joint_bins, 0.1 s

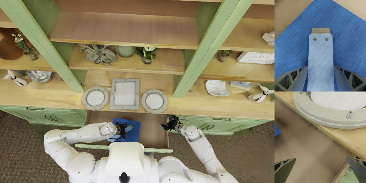R joints -130 -20 98 -107 43 14 27, 372 -275 187, 51 49 -71, 69 -73 0, 87. L joints 40 -34 8 -117 -63 41 14, 293 65 104, 21 -36 -91, -86 -52 0, 40. Camera 41 -38 1353, 46 1 -89, 4 -100 1

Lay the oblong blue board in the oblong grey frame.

128 128 128 128 128 128 128 255 124 133 124 117 121 136 131 75
